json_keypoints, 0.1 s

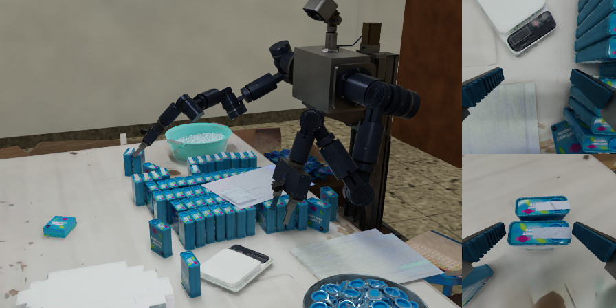R 688 -390 108, 59 -29 -75, -44 -90 0, 92. L 397 420 134, 30 0 -95, -2 -100 0, 91. Camera 1040 1739 864, -32 -88 -34, -94 34 0
{"right": {"points": [617.2, -354.3, 198.0, 713.2, -339.5, 108.1, 663.7, -439.8, 108.3]}, "left": {"points": [360.9, 420.3, 248.1, 395.6, 364.0, 133.5, 398.0, 475.4, 133.7]}}

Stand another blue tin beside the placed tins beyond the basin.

{"right": {"points": [610.3, -328.0, 234.7, 706.4, -313.2, 144.9, 656.5, -413.4, 144.7]}, "left": {"points": [360.8, 420.3, 248.1, 395.6, 364.0, 133.6, 398.0, 475.3, 133.7]}}
